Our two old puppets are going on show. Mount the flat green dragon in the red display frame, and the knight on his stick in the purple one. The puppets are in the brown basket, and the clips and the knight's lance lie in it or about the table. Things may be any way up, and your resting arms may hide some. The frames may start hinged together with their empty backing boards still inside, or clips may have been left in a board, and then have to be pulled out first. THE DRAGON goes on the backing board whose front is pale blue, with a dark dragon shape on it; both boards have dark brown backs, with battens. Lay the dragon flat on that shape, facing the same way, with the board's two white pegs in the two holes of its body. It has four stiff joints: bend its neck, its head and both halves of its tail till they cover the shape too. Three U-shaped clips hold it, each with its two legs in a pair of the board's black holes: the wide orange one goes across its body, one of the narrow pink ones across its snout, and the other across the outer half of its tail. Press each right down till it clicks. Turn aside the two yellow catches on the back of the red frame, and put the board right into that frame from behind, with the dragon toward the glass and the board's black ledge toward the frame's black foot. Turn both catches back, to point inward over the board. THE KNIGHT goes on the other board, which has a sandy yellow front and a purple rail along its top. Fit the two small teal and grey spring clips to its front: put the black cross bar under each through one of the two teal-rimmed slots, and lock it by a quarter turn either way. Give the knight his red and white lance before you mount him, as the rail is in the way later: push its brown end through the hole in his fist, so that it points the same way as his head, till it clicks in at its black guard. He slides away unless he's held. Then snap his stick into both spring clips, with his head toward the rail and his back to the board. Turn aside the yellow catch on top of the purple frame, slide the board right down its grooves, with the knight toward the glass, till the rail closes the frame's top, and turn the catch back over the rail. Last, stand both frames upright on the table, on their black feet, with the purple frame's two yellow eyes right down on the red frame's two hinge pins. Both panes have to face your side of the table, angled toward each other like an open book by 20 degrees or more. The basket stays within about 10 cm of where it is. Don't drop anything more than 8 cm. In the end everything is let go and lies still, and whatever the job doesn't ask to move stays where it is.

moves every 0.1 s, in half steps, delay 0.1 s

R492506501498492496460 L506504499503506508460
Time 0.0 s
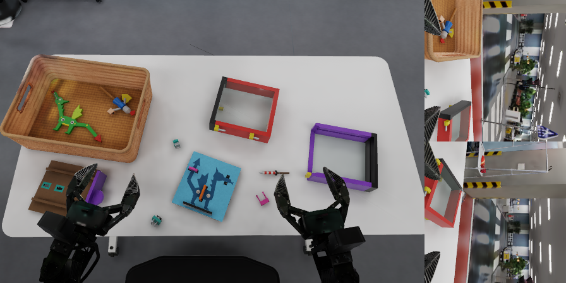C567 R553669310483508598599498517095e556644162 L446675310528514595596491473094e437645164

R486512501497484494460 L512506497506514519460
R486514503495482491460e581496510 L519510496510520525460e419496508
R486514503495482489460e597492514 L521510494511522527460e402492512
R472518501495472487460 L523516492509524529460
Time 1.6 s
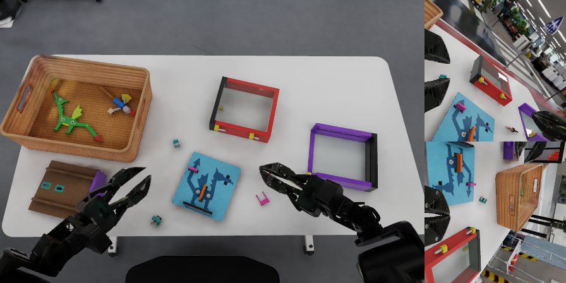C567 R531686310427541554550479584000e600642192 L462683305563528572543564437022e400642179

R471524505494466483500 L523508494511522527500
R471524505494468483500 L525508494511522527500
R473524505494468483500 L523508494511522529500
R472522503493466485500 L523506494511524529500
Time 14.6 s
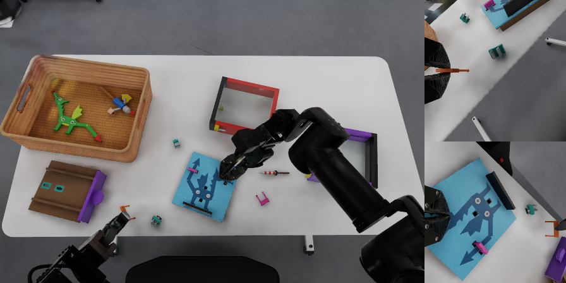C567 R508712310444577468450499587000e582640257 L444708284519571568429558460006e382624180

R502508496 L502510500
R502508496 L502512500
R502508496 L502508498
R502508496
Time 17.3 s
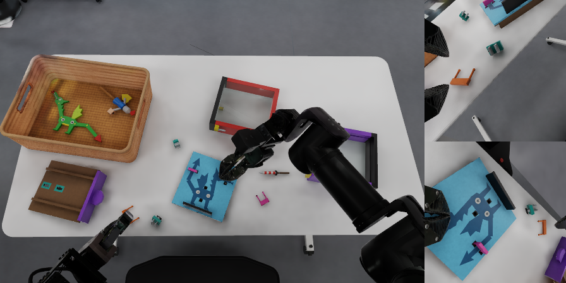C567 R508712310444577468450499587000e582640257 L443708281519571568429558459041e383624179

R502508496 L533476509471494491500
R502508496 L548476547473492489480
R502508496 L555486556471490487480
R502508496 L556490560469490485484
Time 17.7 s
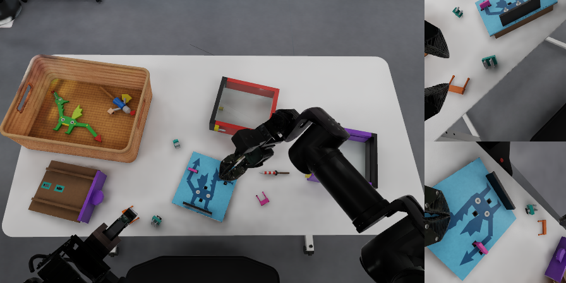C567 R508712310444577468450499587000e582640257 L450705282520583552436551443033e382627186

R502508496 L554492562471492487493
R502508496 L552492562471492487500
R502508496 L554494560469490487500
R502508496 L550494559469490489500
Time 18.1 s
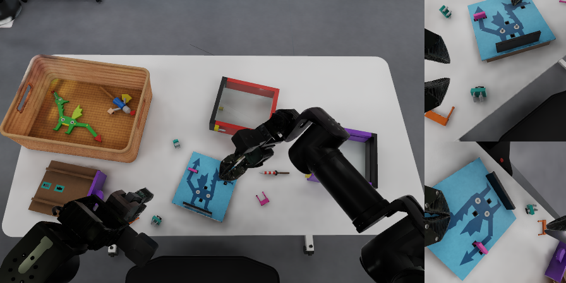C567 R508712310444577468450499587000e582640257 L460704292525591532445541427022e392645202

R502508496 L552496558467490487500
R502508496 L552496558467490487500
R502508496 L550496557467488489500
R502508496 L549496555469490489500
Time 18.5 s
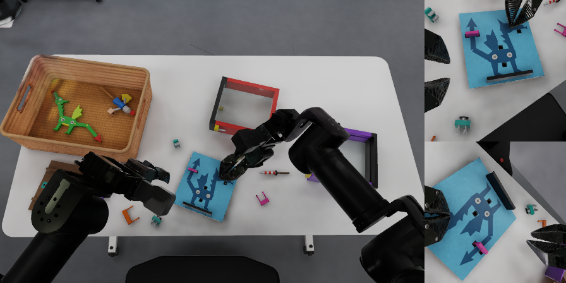C567 R508712310444577468450499587000e582640257 L471704302532594511454525415022e405654222

R502508496 L545498549473492489500e537494590
R502508496 L529500535481492494500e513486570
R502508496 L521500526484494496500
R502508496 L522500522484496494500
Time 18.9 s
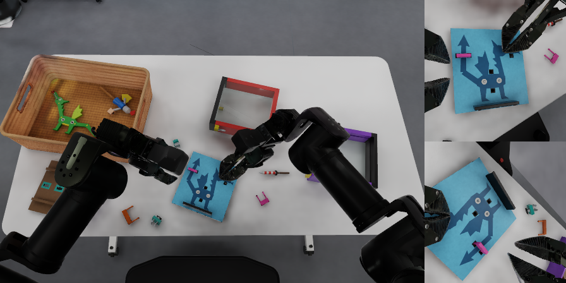C567 R508712310444577468450499587000e582640257 L479704310538592496461513409022e413654238

R502508496 L520498522486496495500
R502508496 L514498518488496497500e498480542
R502508496 L511500513490498497500e486476537
R502508496 L503502514494498499500
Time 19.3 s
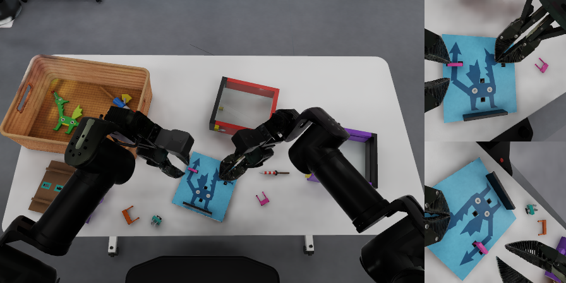C567 R508712310444577468450499587000e582640257 L484704313542590488463505407022e416652245

R502508496 L507502511494498499500
R502508496 L511500511492498499500
R502508496 L511498511492498497500e495480530
R502508496 L507498509e485478527
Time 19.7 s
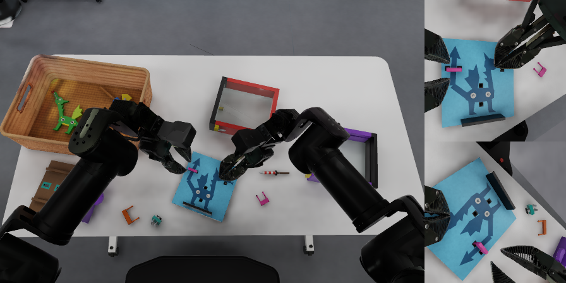C567 R508712310444577468450499587000e582640257 L486704315544588484465501406022e417650249

R502508496 L495502508
R502508496
R502508496
R502508496
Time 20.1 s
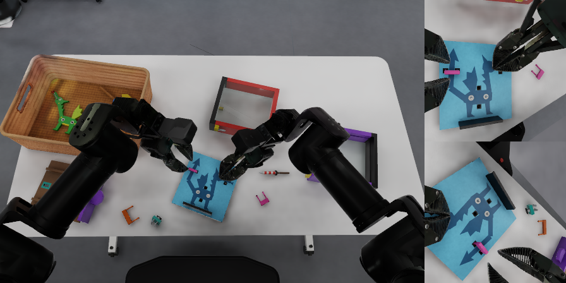C567 R508712310444577468450499587000e582640257 L486704316544588484465500406022e415648252

R502508496
R502508496
R502508496
R502508496
R502508496
R502508496
R502508496
R502508496
R502508496
R498498500 L508516497
R496490502 L515532493
R496488502500500500500 L515528489
R485490505 L511520491
R479492510 L508514497e493494505
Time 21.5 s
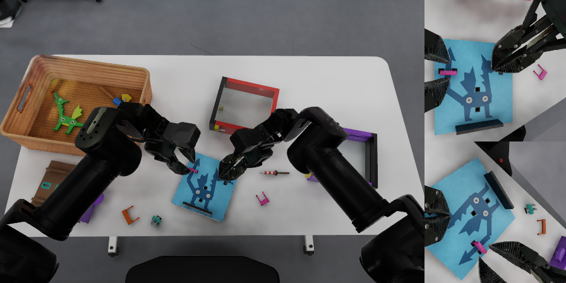C567 R507712310444577468451500587000e581640257 L488708316544588484465500406022e416649252

R475494512 L509514495e491492507
R483494510 L502512498
R487498509 L502506498500498500478
R489502509 L500502498500498500478
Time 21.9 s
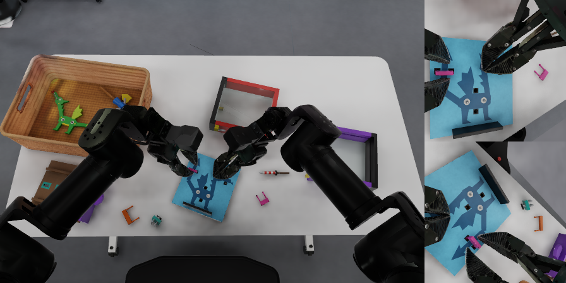C567 R503712311444577468450500587000e578641258 L489711315544588484465500406019e415648252

R491500507 L502500498500500500485
R495504506
R498510504 Le491492507
R500508502 Le491490507
